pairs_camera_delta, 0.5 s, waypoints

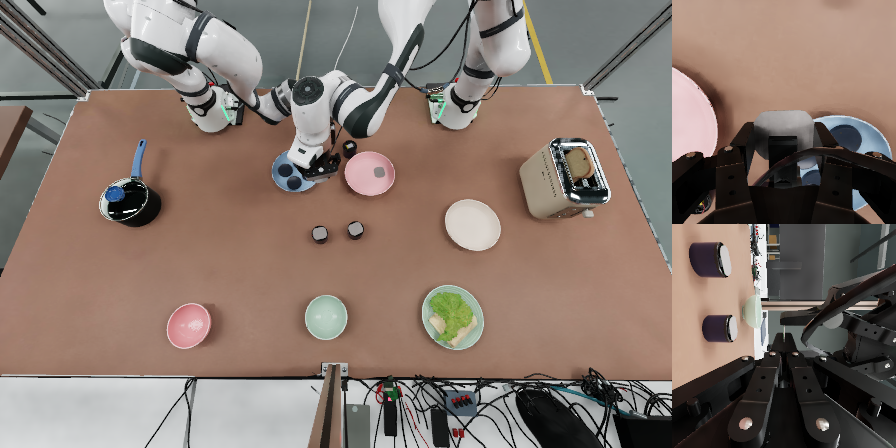R -54 -171 889, 23 92 -33, -2 -33 -94, 3. L -53 -162 878, 1 34 94, -97 22 -6, 49. Camera 940, -1 -33 -94

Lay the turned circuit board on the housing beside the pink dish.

R: position x=+0 y=+0 z=+0 rotation rx=-0.1 ry=+0.2 rz=+0.3 grip=+21 | L: position x=+0 y=+0 z=+1 rotation rx=+0.5 ry=+0.0 rz=-0.3 grip=-11
